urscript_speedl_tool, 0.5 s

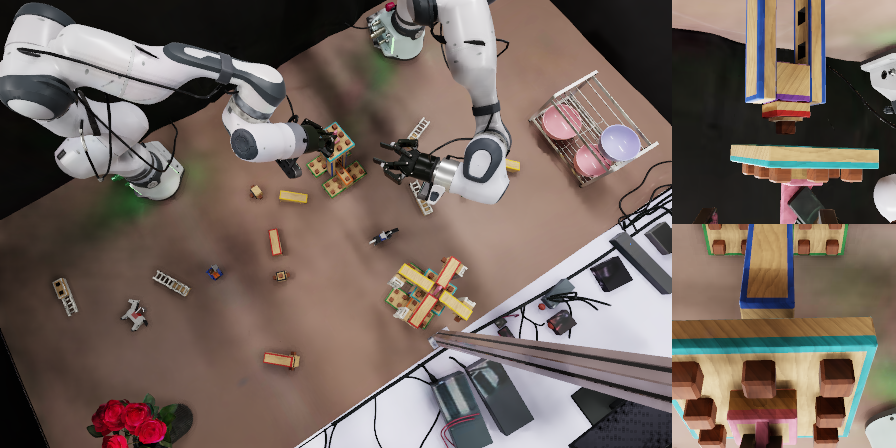R -17 1033 499, 54 74 41, -61 1 79, 6. L 125 1045 452, -88 24 42, -43 -1 -90, 49. Camera 1329, 0 97 23, 100 0 0

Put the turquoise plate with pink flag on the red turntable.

speedl(in_tool([0.001, 0.000, 0.000, 0.00, 0.00, 0.00]), a=5) # right
rq_move(255) # right
speedl(in_tool([0.000, 0.000, 0.000, 0.00, 0.00, 0.00]), a=5) # left
rq_move(114) # left
